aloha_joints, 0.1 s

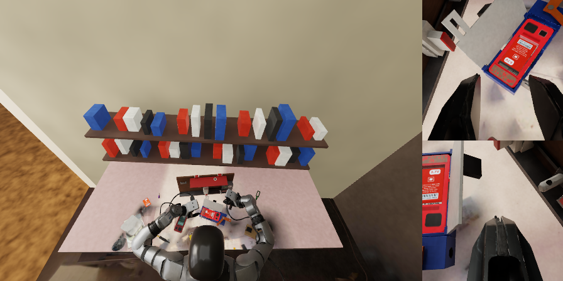R joints -53 -46 27 9 25 39 60, 346 -81 62, 23 71 -67, 94 -33 -3, 0. L joints -44 72 -23 -32 -51 51 -31, 279 74 93, 36 -68 -64, -92 -36 -13, 42. Camera -69 12 1021, 70 1 -72, 4 -100 3
[-0.764, 1.258, -0.405, -0.557, -0.898, 0.897, -0.537, 0.53, -0.933, -0.806, 0.479, 0.156, 0.435, 0.687, 1.039, 0.00]

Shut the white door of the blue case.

[-0.625, 1.304, -0.290, -0.569, -0.952, 0.805, -0.502, 0.52, -1.049, -0.745, 0.567, 0.264, 0.376, 0.660, 1.094, 0.00]
